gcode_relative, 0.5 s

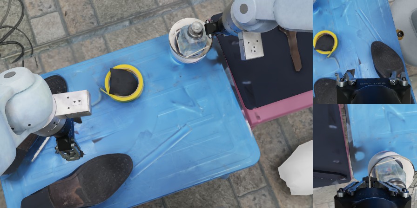R 522 -299 98, 33 7 -94, 22 96 15, 4. L 405 92 177, -6 -16 -99, -94 35 0, 70. Camera 123 54 1196, 26 -13 -96, -46 -89 0

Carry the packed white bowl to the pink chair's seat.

T1 G91 G1 X-5.1 Y-9.4 Z7.7 A0.0 B-0.1 C0.0 S0.0
